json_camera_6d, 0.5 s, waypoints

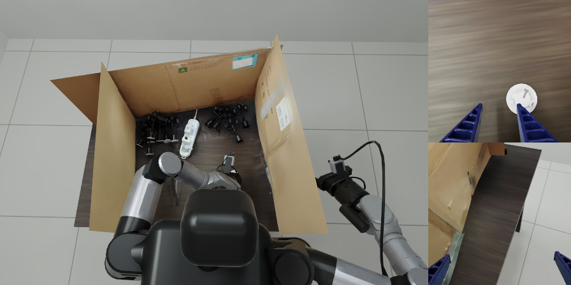R 411 94 1101, -30 -50 81, 94 -32 15, 103. L 65 141 1288, 10 -22 97, 99 14 -7, 37. Camera 1305, -1 -34 -94
{"right": {"position": [0.411, 0.094, 1.101], "rotation": [-0.184, -0.805, -0.564, 0.938, -0.316, 0.146], "gripper": 0.103}, "left": {"position": [0.065, 0.141, 1.288], "rotation": [0.125, -0.966, -0.227, 0.987, 0.143, -0.067], "gripper": 0.037}}

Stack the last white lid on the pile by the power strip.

{"right": {"position": [0.411, 0.094, 1.101], "rotation": [-0.184, -0.805, -0.564, 0.938, -0.316, 0.146], "gripper": 0.103}, "left": {"position": [0.093, 0.145, 1.301], "rotation": [0.295, -0.920, -0.259, 0.932, 0.337, -0.133], "gripper": 0.037}}
